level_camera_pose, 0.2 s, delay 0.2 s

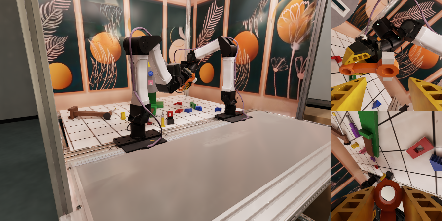R 98 168 1189, -51 73 -46, 79 61 8, 34. L 106 89 1084, 33 -13 94, 59 -75 -31, 57. Camera 328, 0 26 96, 100 0 0
R524542547449573454579561508034 L526522521533487594559425469057

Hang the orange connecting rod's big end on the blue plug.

R524542547449573454579561508023 L527521524532488594559425470058
